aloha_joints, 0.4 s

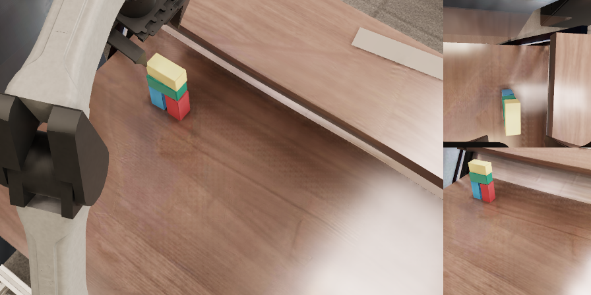R joints 23 122 129 -82 -11 -67, 412 164 185, 16 28 -95, 99 0 17, 74. Camera 56 -212 834, 37 27 -89, 59 -80 0
[0.394, 2.125, 2.255, -1.433, -0.196, -1.170, 1.00]

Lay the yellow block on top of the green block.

[0.393, 2.092, 2.241, -1.428, -0.194, -1.171, 1.00]
